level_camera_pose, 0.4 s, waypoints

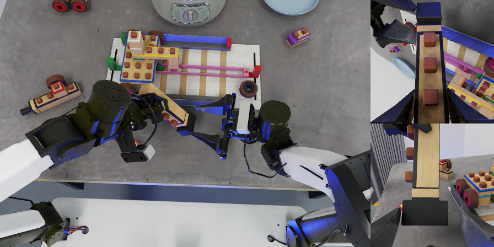R 23 663 256, -97 12 20, 20 7 98, 63. L -64 589 270, 53 64 55, -81 59 9, 31. Camera 795, -1 94 35, 100 1 0
R506666314403512520520507598063 L484647317553564555419559509031

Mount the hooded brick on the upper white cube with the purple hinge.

R516667318408514535537511592064 L484647317553565555419558509000
